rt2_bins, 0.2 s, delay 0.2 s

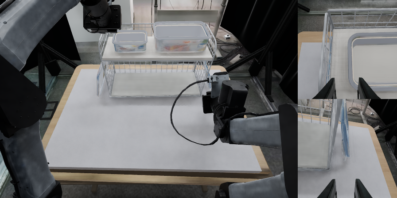R 370 -263 96, 91 -13 -40, -4 -97 23, 22. L 467 109 290, 65 3 -76, 3 -100 -1, 26. Camera -72 -27 565, 66 1 -75, 1 -100 0

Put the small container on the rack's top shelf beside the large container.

0 128 128 128 128 128 128 198 128 129 127 128 128 129 186
